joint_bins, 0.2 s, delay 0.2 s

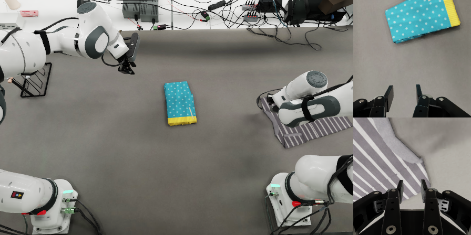R joints -21 -3 18 -165 -17 174 -147, 408 -527 79, 22 -5 -97, 31 95 2, 32. L joints -12 18 -18 -110 -10 134 78, 549 179 204, 0 -25 -97, -98 17 -4, 40. Camera -66 -7 1043, 39 -2 -92, -3 -100 1

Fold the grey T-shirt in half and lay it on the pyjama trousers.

132 133 120 132 98 130 147 92 128 128 128 128 128 128 128 113
